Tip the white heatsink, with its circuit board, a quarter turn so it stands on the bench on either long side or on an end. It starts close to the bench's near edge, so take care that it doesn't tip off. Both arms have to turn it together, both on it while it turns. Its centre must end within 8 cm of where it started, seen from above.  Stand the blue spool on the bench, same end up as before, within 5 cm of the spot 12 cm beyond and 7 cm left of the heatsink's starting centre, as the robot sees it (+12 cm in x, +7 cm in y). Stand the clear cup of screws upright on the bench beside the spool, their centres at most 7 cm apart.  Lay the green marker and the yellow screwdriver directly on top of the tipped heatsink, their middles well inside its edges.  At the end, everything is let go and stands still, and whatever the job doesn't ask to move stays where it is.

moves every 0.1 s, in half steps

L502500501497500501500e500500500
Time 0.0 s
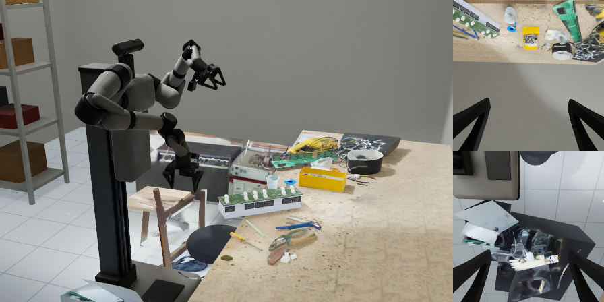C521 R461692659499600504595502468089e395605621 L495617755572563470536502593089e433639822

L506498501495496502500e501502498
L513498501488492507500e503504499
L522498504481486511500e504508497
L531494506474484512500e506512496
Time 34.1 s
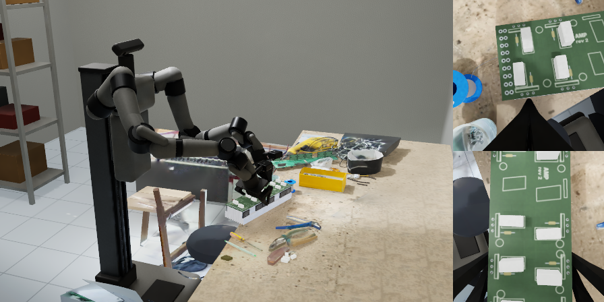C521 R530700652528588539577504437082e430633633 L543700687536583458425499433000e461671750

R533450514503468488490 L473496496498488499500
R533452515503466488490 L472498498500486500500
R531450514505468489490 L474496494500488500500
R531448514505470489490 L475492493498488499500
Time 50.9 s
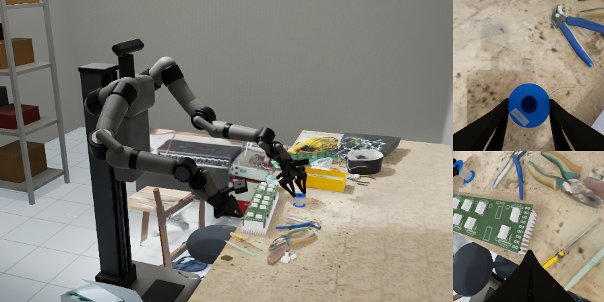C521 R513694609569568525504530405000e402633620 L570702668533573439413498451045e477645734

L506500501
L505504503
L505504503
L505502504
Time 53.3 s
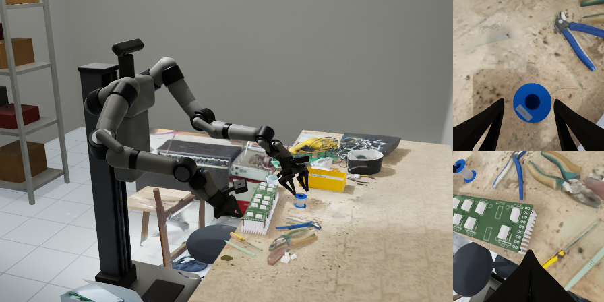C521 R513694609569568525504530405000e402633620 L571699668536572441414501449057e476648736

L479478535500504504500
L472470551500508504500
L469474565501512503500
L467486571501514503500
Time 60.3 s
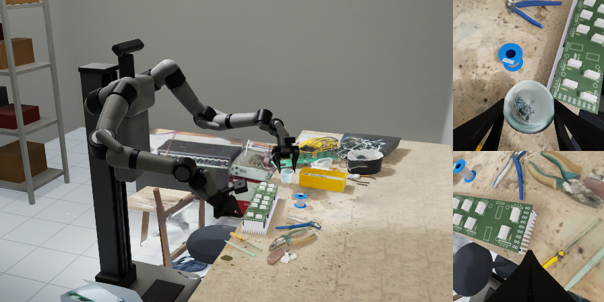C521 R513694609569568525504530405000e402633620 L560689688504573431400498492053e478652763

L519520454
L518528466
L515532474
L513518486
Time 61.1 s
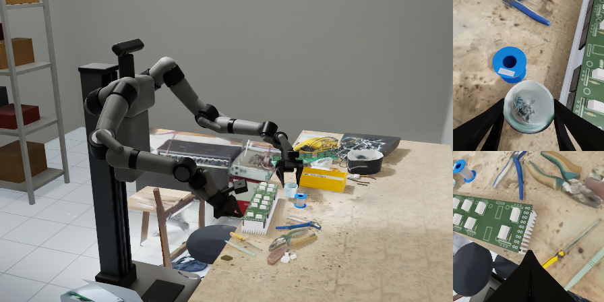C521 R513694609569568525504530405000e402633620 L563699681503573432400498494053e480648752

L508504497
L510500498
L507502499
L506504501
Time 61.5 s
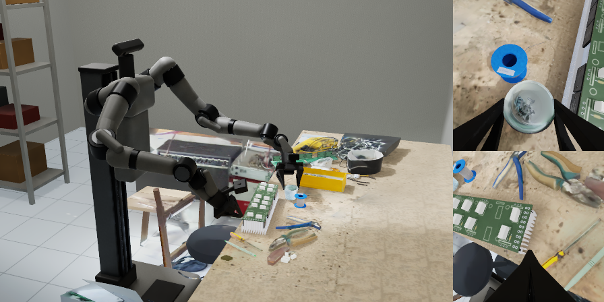C521 R513694609569568525504530405000e402633620 L563702680503573432400498494053e480647751

L506502501
L506502501
L506500501
L505500503
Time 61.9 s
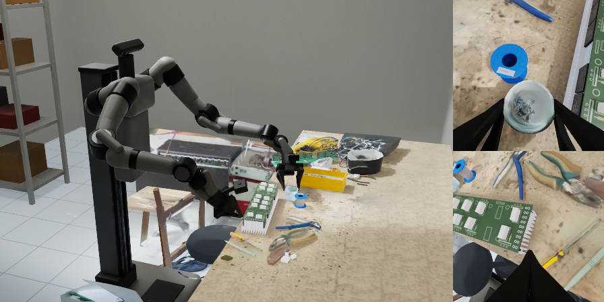C521 R513694609569568525504530405000e402633620 L563702680503573431400499495053e480647750

L505498503
L505498504
L505500504
L505498504
L505498503
hold
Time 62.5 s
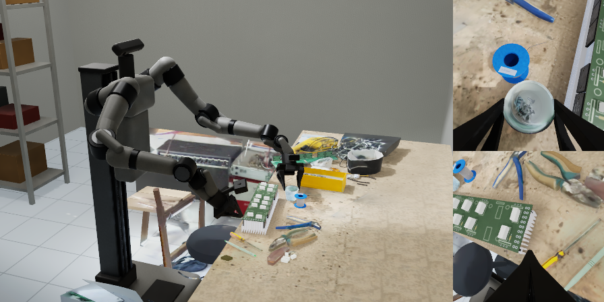C521 R513694609569568525504530405000e402633620 L564702680504572431400499494053e480647750

hold
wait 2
L500498496
L501500494
L500500496499500502514
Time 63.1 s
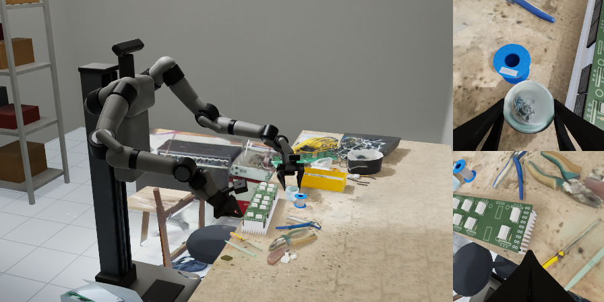C521 R513694609569568525504530405000e402633620 L564703680504572431400499494053e480647749

L499500497499500502510
L498500499500502500508
L499498497
hold
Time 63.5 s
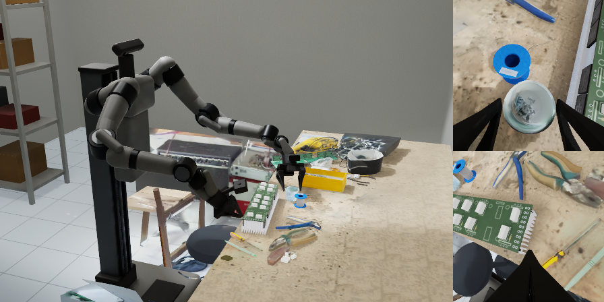C521 R513694609569568525504530405000e402633620 L564703680503572431400499494062e480646749

hold
L499496502
L500492504
L496482509
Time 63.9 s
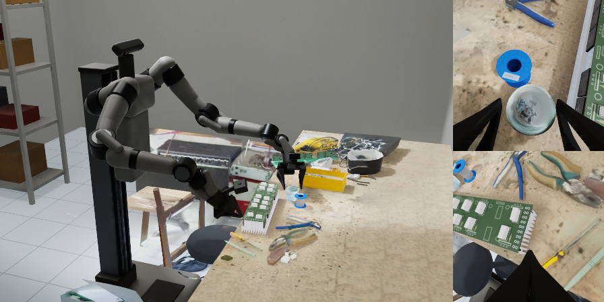C521 R513694609569568525504530405000e402633620 L565701679504572430400501495062e480646749

L493478519
L478476527497492505500
L469474534494486508500
L459486536492480512500
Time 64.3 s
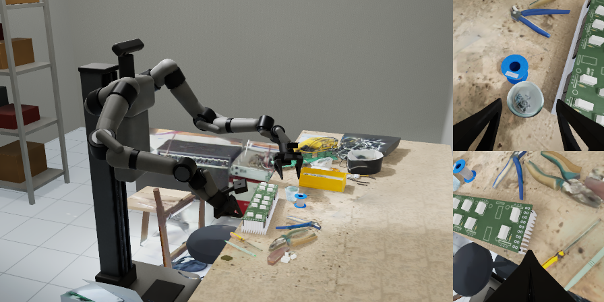C521 R513694609569568525504530405000e402633620 L562691684508569428401498487062e476655758

L456500537491474515500
L455504530486470516460
L458504529484468515460
L459506527486468516460
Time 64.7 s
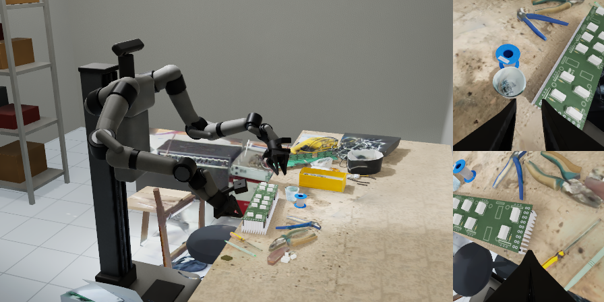C521 R513694609569568525504530405000e402633620 L554690688516563424405489470028e468665764

L454508523486468516472
L454506518484468515488
L453506515482468514500
L455510516483468517500
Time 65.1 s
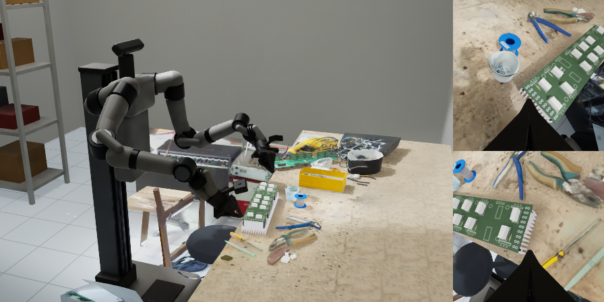C521 R513694609569568525504530405000e402633620 L547689693529557423416477451000e456676762

L457512515484472515500
L470508508489482510500
L475510506491486509500
L479508508492486507500
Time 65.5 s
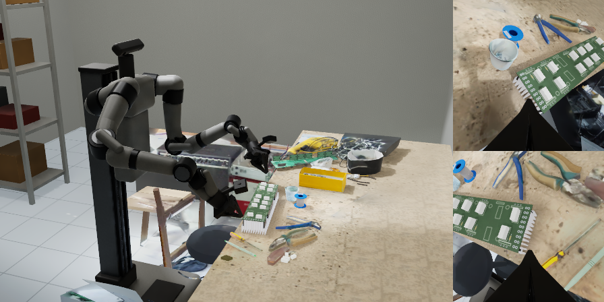C521 R513694609569568525504530405000e402633620 L540690696538553424427467441000e445682757

L479508508493488506500
L481514507495490506500
L486510507495492506500
L487508505497494505500
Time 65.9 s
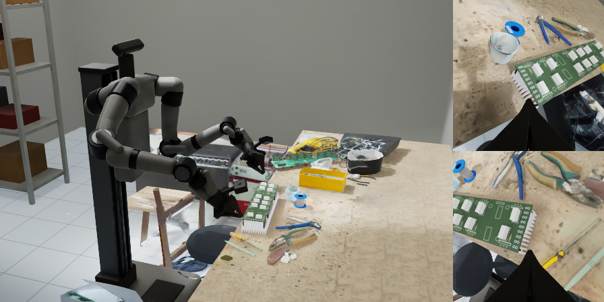C521 R513694609569568525504530405000e402633620 L537692697541551425432463437000e440684754

L489508506498494504500
L488510503498494504500
L487510500496496505500
L492506498
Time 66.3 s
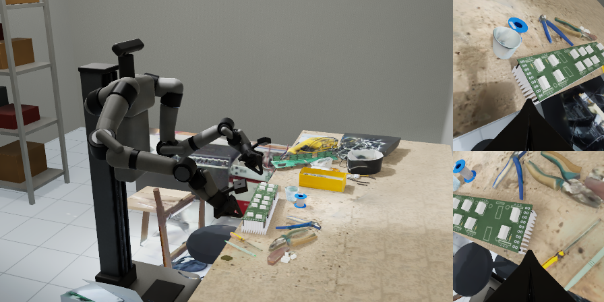C521 R513694609569568525504530405000e402633620 L536693698543551425434461436000e437685753

L495502497
hold
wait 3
R502510501 L500508496
R504518502503498499500 L503518495
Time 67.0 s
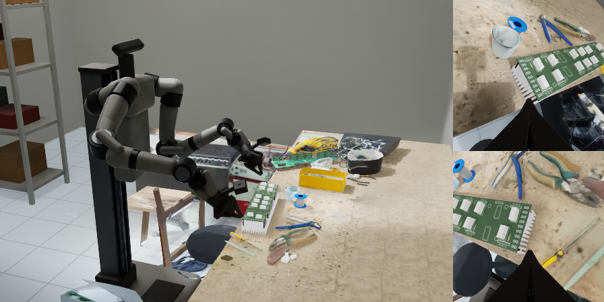C521 R513694609569568525504530405000e402634620 L536694697543550425435460436000e437685752

R506524501504496500500 L504528491
R508526506505496498500 L506530492
R512526508505496498500 L507530490
R509524509 L506524492
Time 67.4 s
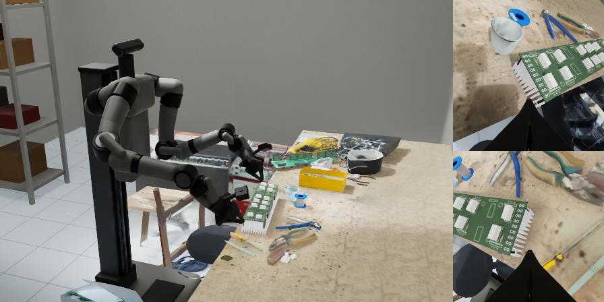C521 R514699608569567528506533406000e404637622 L537699696542550425435459436000e436685751

R507526512 L504524491
R510524516503496499500 L503524488
R510528516 L502528486
R506518511 L502518492
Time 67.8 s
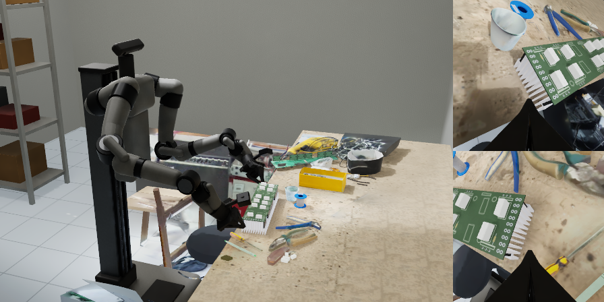C521 R515704610568567529507534406000e407639623 L537703694543550425435459436000e435685750

R508510517 L498512486
R507512519 L499512479
R506512516 L498510481
R504510515 L495506487
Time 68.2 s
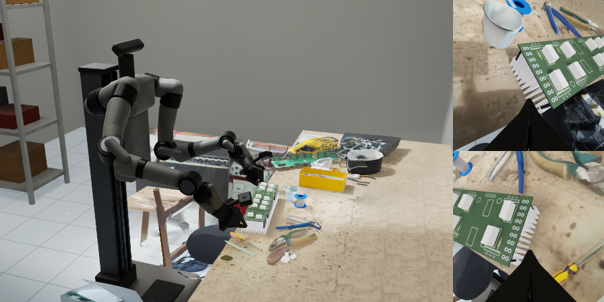C521 R517705612569566530508535407000e408640624 L537706692542550425435459436000e435685749

R505506518 L496500485
R504504520 L495498482
R504504524 L496498485
R503504521 L497500488
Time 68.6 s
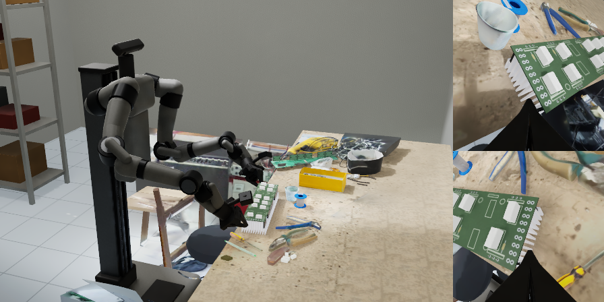C521 R518705614569567529508533406000e408641624 L536705689543550425435459436000e434685748

R503506521 L493500486
R503504521 L494500489
R502504519 L493500486
R501502521 L492500483
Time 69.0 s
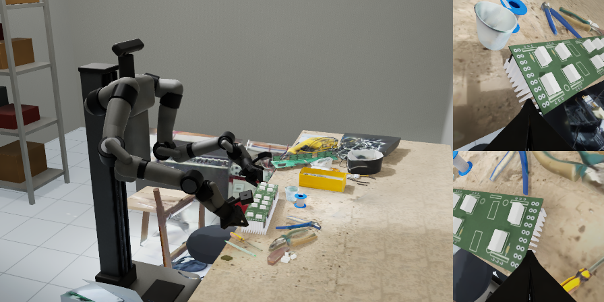C521 R518705615569567528507532406000e408641624 L536705689544551426436460435000e434685747

R502502523 L491500482
R503502526 L491498482
R505502531 L490498480
R506502534505496498500 L489498477
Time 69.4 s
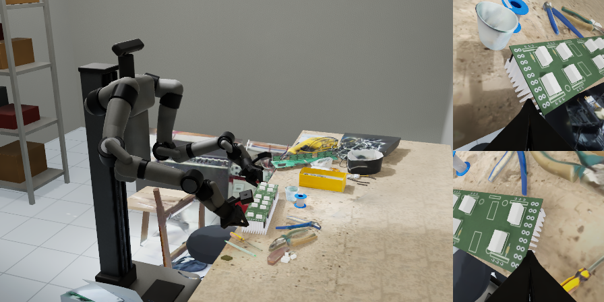C521 R518705615569567526506531405000e407642624 L536705689545552427436461433000e434685747

R504504537507496499500 L488496474498506499500
R505504542507496499500 L487496472497506501500
R506504543507494499500 L487496472497506501500
R507504545509494500500 L484496468497508501500
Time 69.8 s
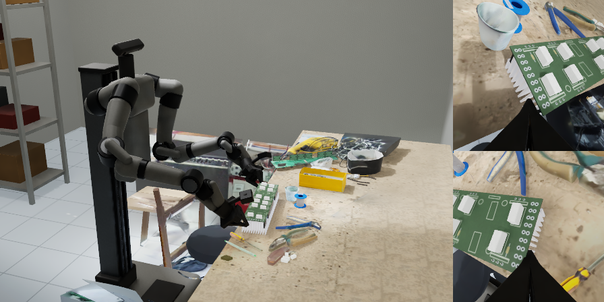C521 R518705615569568525505530405000e407642624 L537705689546552428437462432000e434685746

R507504550509494500500 L483494466496508500500
R509502551509494500500 L483494466495508502500
R509502551510492498500 L482494467495508502500
R507502552510492498500 L483494466495508502500
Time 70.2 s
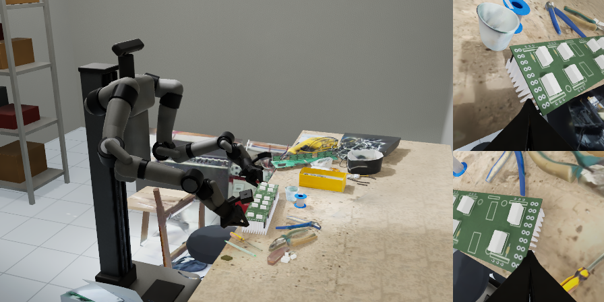C521 R519705615570568524504529404000e407642624 L537705689546553429437463432000e434685746

R507502552510492498500 L483494466495508502500
R507502552510492498500 L482494467493510501500
R507502552512492499500 L480494466493510501500
R507504552512492499500 L480494466495510502500
R508502553512492499500 L480494466494510504500
R507502550512492499500 L480494466493510501500
R508498553512492499500 L481490465493510501500
R510492553512492499500 L482484463493510501500
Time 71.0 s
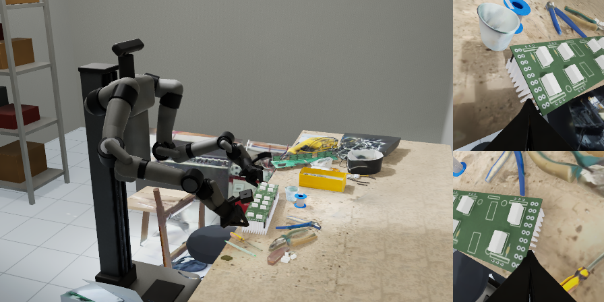C521 R518705615570568523503529404000e407642624 L537705689547553429437463432000e434685746

R512478554512490499500 L481470460494510504500
R515464558512490499500 L480458458494510504500
R519456558512490499500 L484448455491510500500
R526444558511490494500 L485436451490510498500
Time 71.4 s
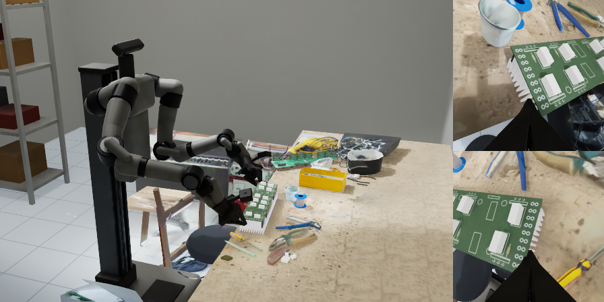C521 R517704616566571523501530405000e407640624 L536704690545557431440463429000e435684746

R527440559511490492500 L485432451488512497500
R526442558512490493500 L485434453487512499500
R523444559511490494500 L480438453487514499500
R524444558511490494500 L480438453487514499500
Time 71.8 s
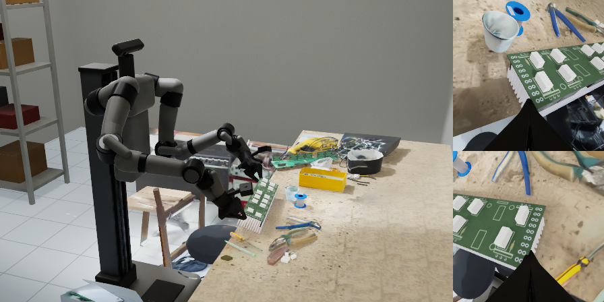C521 R516699617565573523500530405000e406638623 L535699690545558432441462428000e437683745

R524444558512488493500 L480440453487514499500
R522446557514488493500 L479444455487514499500
R522448557513490495500 L479448455487514500500
R522450557513490495500 L479450455487514500500
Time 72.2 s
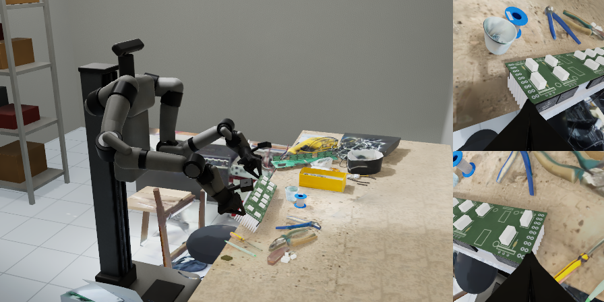C521 R515696617563574524500531405000e407636622 L535695691544559432442461428000e438683745

R524452558512490493500 L482452454488514501500
R526456557514488493500 L484454455488514501500
R533462557513488495500 L491460454487514499500
R538466555513490495500 L495466454487514499500
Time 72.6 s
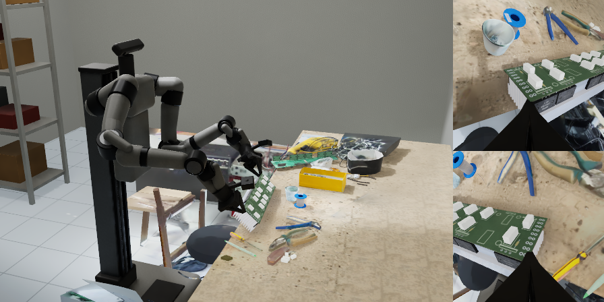C521 R516694617561576524498531405000e408634622 L535693691543560432442461428000e441682744

R541472554514490493500 L498474453488514501500
R541476554513488495500 L500476453488512503500
R538482555513488495500 L497482454488512503500
R535484556513488495500 L494486455489512504500
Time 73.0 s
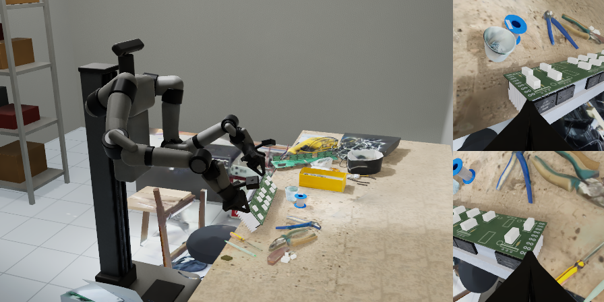C521 R520693616561576524498532405000e412634623 L538692690542560432443460429000e444681743

R533488557512488497500 L494490457489512504500
R532492559512488497500 L494494457489512504500
R530494558512488497500 L491496458489512504500
R527496559514488498500 L491498458491512505500
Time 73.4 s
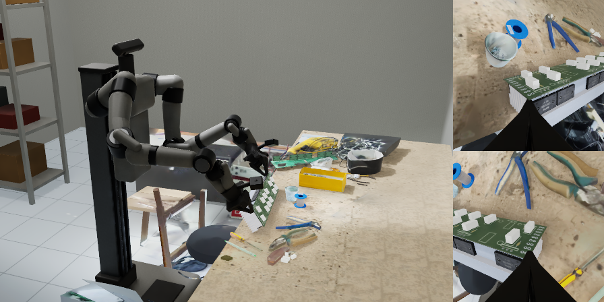C521 R522693615561576524498532405000e416634624 L541692689542560432443459429000e446679742

R524496562514490498500 L486498460491512505500
R522498561513490500500 L486500460491512505500
R522500561513488500500 L486504460491512505500
R522502561512488497500 L485504462490512506500
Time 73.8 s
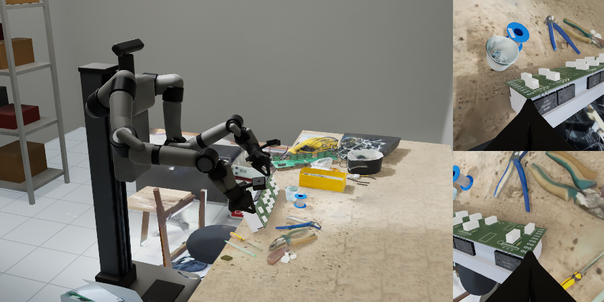C521 R524693614560576525497533405000e418633625 L542692688542560432443459429000e447678742

R521504563512488497500 L483508461490512506500
R521504563514488498500 L483508461490512506500
R519508562513488500500 L482512463492512507500
R519510562513488500500 L482512463492510507500
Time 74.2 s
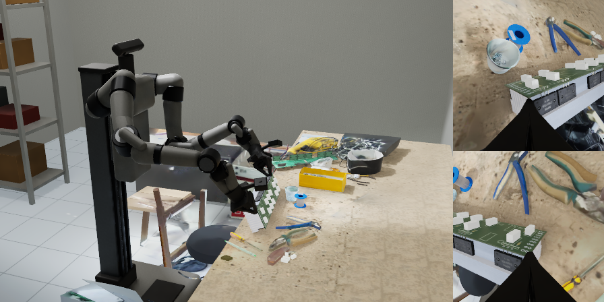C521 R525693614560576525497533406000e420633626 L544692688541560431442459429000e448678742

R519512562513490500500 L479516464492510507500
R517512563513490500500 L479516464492510507500
R517514563512488499500 L477518465494512508500
R514514564513488500500 L477518465494512508500
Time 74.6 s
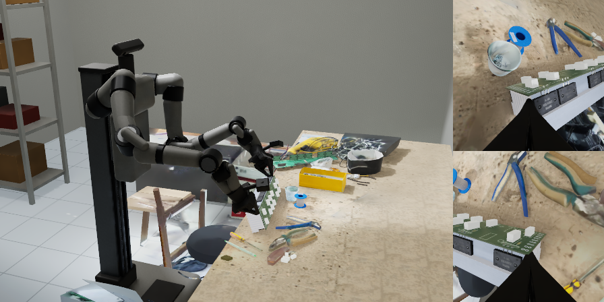C521 R527694613560576525497533406000e422633627 L545693687542559431442459429000e449677741

R511514565513490500500 L474516466494512508500
R510512564513490500500 L472516465494510508500
R510512564513488500500 L471516467494510508500
R510512564513488500500 L471516467494512508500
R510512564513490500500 L471514467494512508500
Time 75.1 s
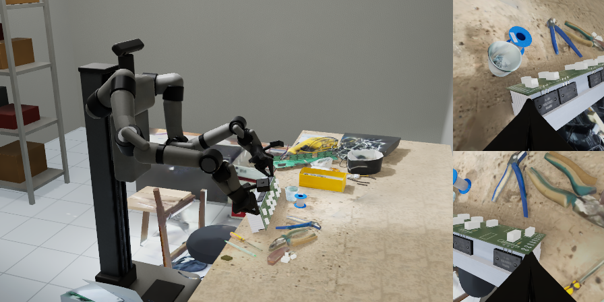C521 R527694613560576525498533406000e422633627 L545693687542559431442459429000e449677741

R510512564512490499500 L471516467494510508500
R510512564512490499500 L471516467494510508500
R509512566513490500500 L471516467494510508500
R509512566513488500500 L471516467494510508500
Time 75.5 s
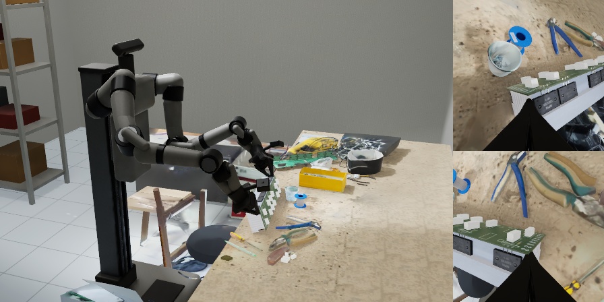C521 R527694613560576524497532405000e422633627 L545693687542559431442459429000e449677741

R509512566513488500500 L471514467494512508500
R508512559513488500500 L474514470494510508500
R508510554513488500500 L477512474494510508500
R505510542513490500500 L480510482494512508500
R503508532511490501500 L485508491494510508500
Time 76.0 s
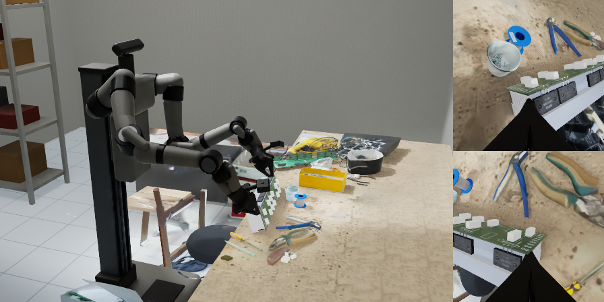C521 R527694613560575527499535406000e422633627 L545693687540559430442457431000e450677742

R502508525511492501500 L487508494495508506500
R500506513506494501500 L493504501497506505500
R496504503504496500500 L497500507498506504500
R494504493 L500498513
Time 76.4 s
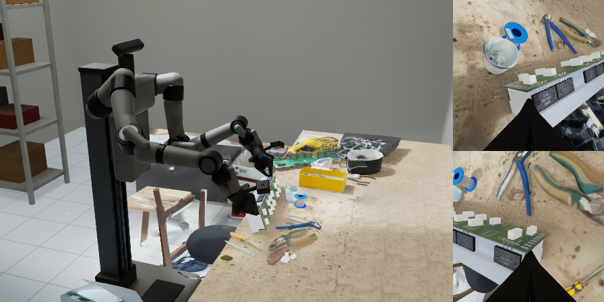C521 R526694614559574532501539408000e423632627 L544693688536559427440455434000e451677744

R494502493 L502498514
R492504485499502502500 L501496516501504498500
R490498480498504504500 L498494514502508496500
R488498474498504504500 L500490518504508495500
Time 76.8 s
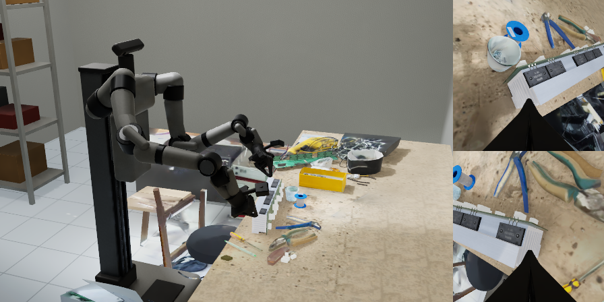C521 R525695612558575532500539408000e423632627 L544693691534559427438456435000e452677747

R484498468497506505500 L500490518505508494500
R486502478498504504500 L500492513502506496500
R485500480497506505500 L496494509503508495500
R481500475495510506500 L496492509505512494500
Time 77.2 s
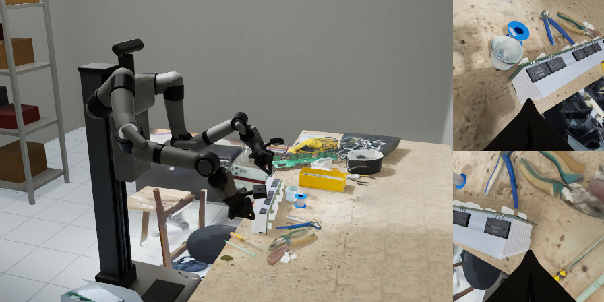C521 R522695607557577528495537407000e422631627 L544691694533560427434459437000e453677752

R475502473497514507500 L495490511506514492500
R476502476497512507500 L494488508505514489500
R476508480498510508500 L493488506505512489500
R478506481498512508524 L491490505506512492500
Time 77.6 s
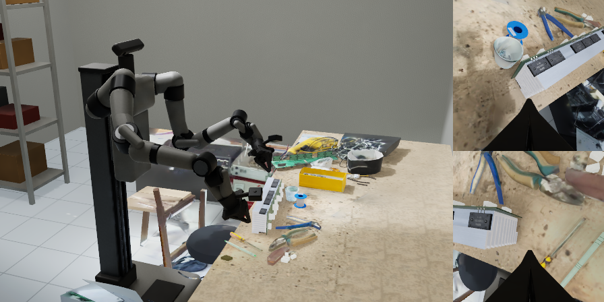C521 R519696602556580521486534407003e420631625 L543690696531561427428465440000e454677759

R477502478497512507524 L492490503506514492500
R474504479496512509518 L494486504505516489500
R473506478496512509500 L491486505505516489500
R476506480498512508500 L491490505506514492500
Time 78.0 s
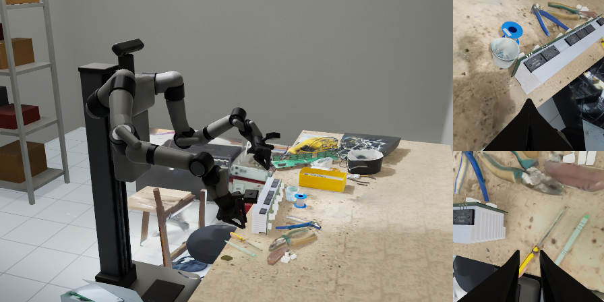C521 R514696598553583514476531408023e418631624 L542688698529562427421472446000e455676765

R476504480498512508500 L491490505506514492540
R476504480497510507500 L491488505505514489540
R474506479497510507500 L489488504505514489540
R475506482499508506500 L490492502506514492521
